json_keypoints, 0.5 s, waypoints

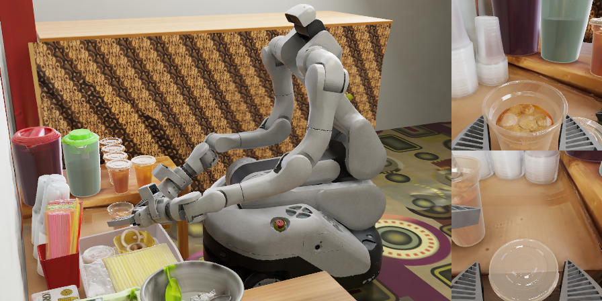R 578 -76 19, 78 9 -62, 12 -99 0, 101. L 645 21 75, 62 -69 -37, -74 -67 1, 91. Base. Camera 723 1670 908, -25 -91 -34, -96 26 0
{"right": {"points": [483.9, -87.1, 92.6, 570.3, -15.5, 18.5, 584.9, -136.1, 18.6]}, "left": {"points": [570.5, 103.9, 119.3, 604.3, -15.9, 74.9, 686.2, 58.7, 74.1]}, "base": [0.0, 0.0, 0.000]}

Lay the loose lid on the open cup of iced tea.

{"right": {"points": [484.5, -86.6, 92.5, 573.2, -30.8, 18.6, 583.4, -120.4, 18.3]}, "left": {"points": [571.0, 103.2, 119.3, 609.4, -12.4, 74.5, 682.4, 53.9, 74.7]}, "base": [-0.2, 0.0, 0.000]}
